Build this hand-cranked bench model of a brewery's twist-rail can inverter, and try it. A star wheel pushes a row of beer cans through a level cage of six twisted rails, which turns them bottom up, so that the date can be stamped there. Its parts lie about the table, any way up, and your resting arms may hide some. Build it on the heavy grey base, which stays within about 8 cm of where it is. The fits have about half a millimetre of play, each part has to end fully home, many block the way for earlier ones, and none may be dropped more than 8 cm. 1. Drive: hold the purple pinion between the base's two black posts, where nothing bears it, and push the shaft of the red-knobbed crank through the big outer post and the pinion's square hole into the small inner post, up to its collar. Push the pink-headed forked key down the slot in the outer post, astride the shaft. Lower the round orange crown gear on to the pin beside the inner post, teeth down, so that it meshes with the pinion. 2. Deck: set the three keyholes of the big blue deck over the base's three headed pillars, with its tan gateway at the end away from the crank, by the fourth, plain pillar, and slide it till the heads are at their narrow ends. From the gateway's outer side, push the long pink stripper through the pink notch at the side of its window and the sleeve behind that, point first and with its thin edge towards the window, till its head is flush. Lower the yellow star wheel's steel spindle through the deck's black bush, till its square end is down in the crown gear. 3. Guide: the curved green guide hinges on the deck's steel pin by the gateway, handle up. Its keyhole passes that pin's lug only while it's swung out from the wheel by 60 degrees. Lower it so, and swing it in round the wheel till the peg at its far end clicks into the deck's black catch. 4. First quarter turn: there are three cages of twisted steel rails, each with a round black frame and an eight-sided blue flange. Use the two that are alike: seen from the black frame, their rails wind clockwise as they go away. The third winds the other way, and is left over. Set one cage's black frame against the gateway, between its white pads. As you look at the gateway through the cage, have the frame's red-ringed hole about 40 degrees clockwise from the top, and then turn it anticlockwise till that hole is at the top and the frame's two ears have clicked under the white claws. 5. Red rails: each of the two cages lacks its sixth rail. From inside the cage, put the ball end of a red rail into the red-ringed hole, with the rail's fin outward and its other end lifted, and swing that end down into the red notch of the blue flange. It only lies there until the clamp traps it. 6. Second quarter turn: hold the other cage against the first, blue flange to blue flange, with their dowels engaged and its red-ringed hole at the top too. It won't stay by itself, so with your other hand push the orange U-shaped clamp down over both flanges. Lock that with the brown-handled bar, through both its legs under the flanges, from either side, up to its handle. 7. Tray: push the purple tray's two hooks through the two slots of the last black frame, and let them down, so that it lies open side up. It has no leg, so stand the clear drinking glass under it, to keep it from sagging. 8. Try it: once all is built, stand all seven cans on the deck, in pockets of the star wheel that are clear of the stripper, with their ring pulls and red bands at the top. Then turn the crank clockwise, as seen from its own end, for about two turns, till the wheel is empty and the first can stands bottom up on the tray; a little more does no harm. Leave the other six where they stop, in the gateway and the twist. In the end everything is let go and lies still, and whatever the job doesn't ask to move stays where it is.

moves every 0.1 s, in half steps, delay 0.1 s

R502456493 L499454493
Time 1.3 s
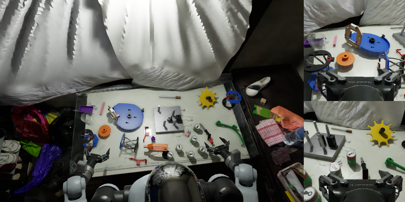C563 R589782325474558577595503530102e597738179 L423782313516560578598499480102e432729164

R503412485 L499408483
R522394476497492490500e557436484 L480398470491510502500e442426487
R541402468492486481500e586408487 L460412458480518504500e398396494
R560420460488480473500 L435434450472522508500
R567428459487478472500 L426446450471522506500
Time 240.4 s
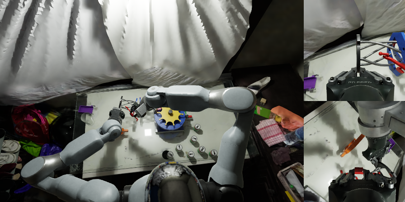C563 R467754346450586507437458566022e583650322 L446771372495572570596522484007e377710263

R488502495497504503490 Le497480503
R488502495497504503490e505524512 Le495476504
R490502495e506522510
R495500497
hold
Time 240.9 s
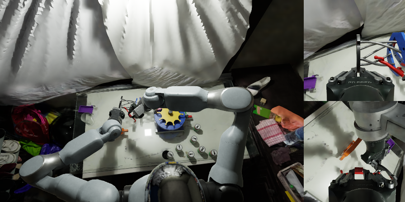C563 R465754345449586506439459568022e583653324 L446770372495572570596522484007e376708263

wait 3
R496502514
R493502529
R495502522498500501490
R497504521e503524510
R497506521e503528513
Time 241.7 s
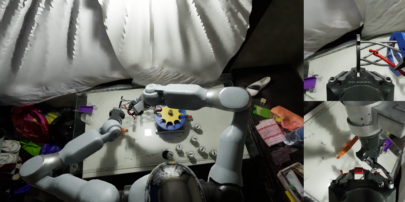C563 R464754349449586505439459568022e582655325 L446770371495572570596522484007e376708263

R494502524
R494500515
R493500511
R492500506
R492500509e501520507
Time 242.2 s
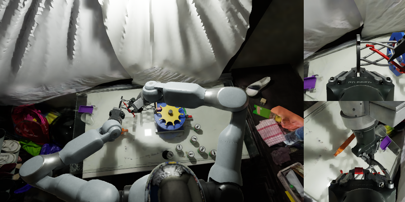C563 R463754354448586506440459569022e581659327 L446770371495572570596522484007e376708263

R492500509e502524509
R492498509498498501490
R495498510
R495498504
hold
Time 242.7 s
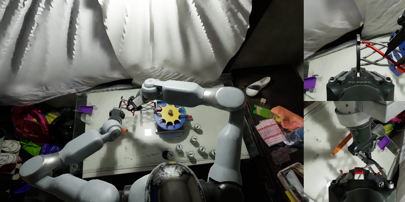C563 R462754356448585505439459568022e581662328 L446770371495572570596522484007e376708263

hold
hold
hold
R499502498
R499502496
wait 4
R500500503
R500500506
R501500504
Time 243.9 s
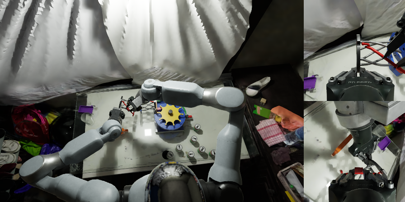C563 R461754355448586505439459568022e581662328 L446770371495572570596522484007e376708263

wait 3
R498502501
R496500501
R493500501
R491498502
R490496503e495516507
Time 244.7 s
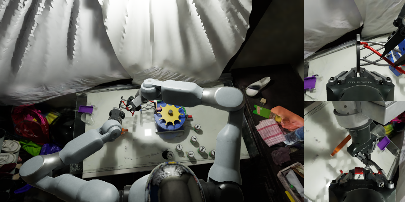C563 R461754356448586505439459568022e580662328 L446770371495572570596522484007e376708263

R488496502e495520507
R491496502
hold
hold
hold
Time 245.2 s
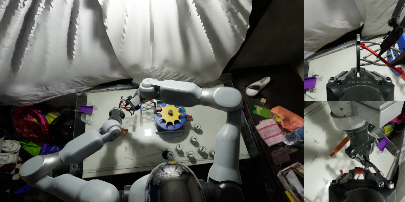C563 R459754356448586505439459568022e579664329 L446770371495572570596522484007e376708263

R501504504507494499490
R505506506513488500490
R505508503511490501490
R507508505511490504490
R508508506514486504490e523518502
R507506505510490502490e521520503
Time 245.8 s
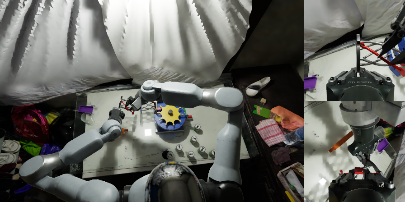C563 R460756357447584508433452557022e581664329 L446770372495572570596522484007e376708263

R504506505507492505490
R505508506510490505490
R506508508511490504490
R505506506507496502490
R503504503
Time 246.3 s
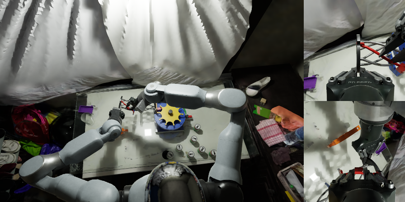C563 R461757359443582511430445547022e585667329 L446770371495572570596522485007e376708263

R503504503
R503504503
R503502503
R503502503
R503502503
R503502503
R503502503
R503502503
R500500500
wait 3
R500500500500500500514
R500500500500500500507
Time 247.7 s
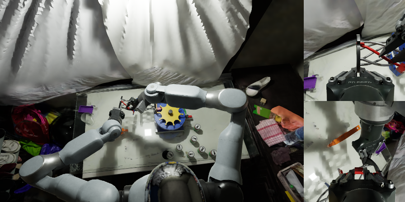C563 R461758359443581511431445546022e585667329 L446770371495572570596522484007e376708263

R500500500500500500505
L494500502
L494500502
L496500501
R512480495
R525462492
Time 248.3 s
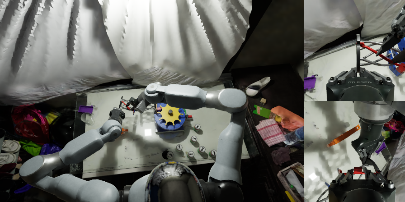C563 R462757359443581511431445547029e586667328 L446770371495572570596522484007e376708263

R530450493
R528450490
R515470493 L504498502498492491494e499484508
R503488495 L510494499495482481494e503486516
R500498494 L513514502496478480494
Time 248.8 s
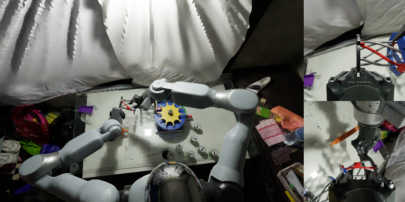C563 R468749358443581512431445547029e592663325 L447770371495574568598515490007e377707265

R499498496 L514536501496480483494
L507534496494488490494
R499498496e504510502 L503528497498492494494
Re504510502 L503530500499492496494
L504532499496494495494
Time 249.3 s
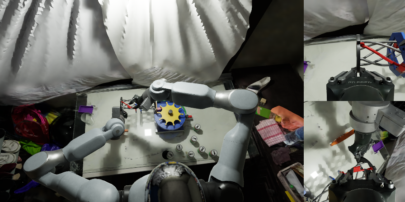C563 R468748358443581512431445547029e592663325 L450777371495576565600505502007e378710268

L502524499497496497494
L500520500497496497494
L503518500
L503516500500496497494
L502516499
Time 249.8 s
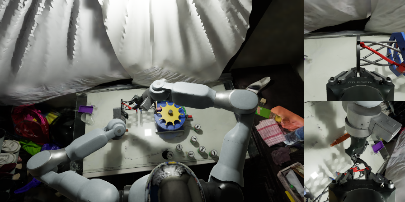C563 R468748358443581511431445547029e593664326 L450781371495577564600503505007e379712269

L503516497499498498494
L502512499
L502508499
L499506498
hold
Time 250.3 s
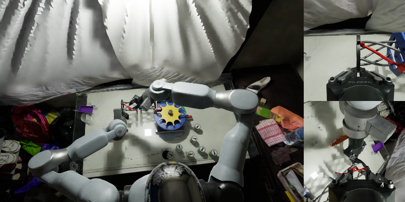C563 R468748357443581511431445547029e593664326 L450784371495577564600502506007e380713270

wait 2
L506502500499498498494
L511502501
L514500501
L514500501500498497494
L508500501
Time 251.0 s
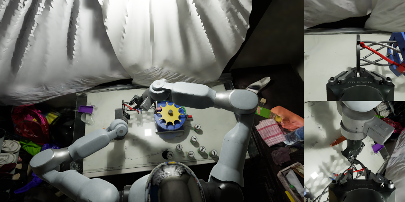C563 R468748357443581511431445547029e593664326 L452785371495577563600501507007e381714271

L506500500
hold
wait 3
L503498500
L504498499
L508498501
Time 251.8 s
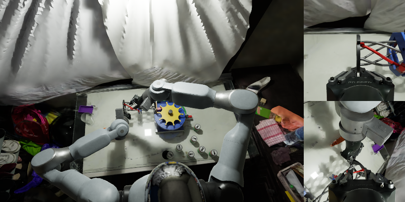C563 R468748357443581511431445547029e593664326 L453785371495578563600500508007e381714272

L513498502
L510498502
L507498502
L511498501
L510498502
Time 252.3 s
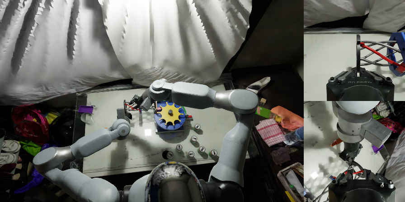C563 R468748357443581511431445547029e593664326 L455785371494578563600500508007e382715273

L507498502
L507498499
L507498499
L507498499
L507498499
L507498499
L507498499
L507498499499504498494
L506498498495502497494
L506498498
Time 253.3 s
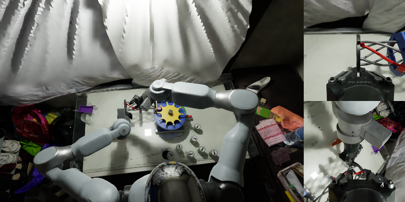C563 R468748357443581511431445547029e593664326 L455785371495578562600500508007e383715274

L506496500
L506496500
L506498500
L506498500
L506498500
L506498500
L506498500
R522504479492508496500 L506498500
R543508458483518496500 L506498500
R540504458486516496500 L506498500
